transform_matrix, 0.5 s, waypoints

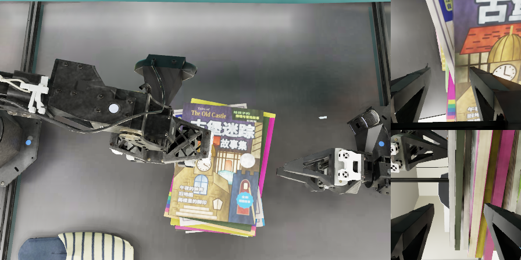R -73 -154 181, 11 99 0, 0 0 -100, 47. L -54 51 205, -1 -13 -99, -11 -99 13, 35. Camera -169 0 809, 25 2 -97, 2 -100 -2
right matrix: 0.994 -0.002 0.108 -0.073 -0.108 0.003 0.994 -0.154 -0.002 -1.000 0.003 0.181; gripper: 0.047
left matrix: 0.994 -0.107 -0.012 -0.054 -0.107 -0.986 -0.127 0.051 0.001 0.127 -0.992 0.205; gripper: 0.035

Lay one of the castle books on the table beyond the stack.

right matrix: 0.994 0.000 0.110 -0.071 -0.110 0.000 0.994 -0.155 0.000 -1.000 0.000 0.181
left matrix: 0.995 -0.100 -0.021 -0.055 -0.102 -0.985 -0.140 0.050 -0.007 0.142 -0.990 0.206; gripper: 0.036
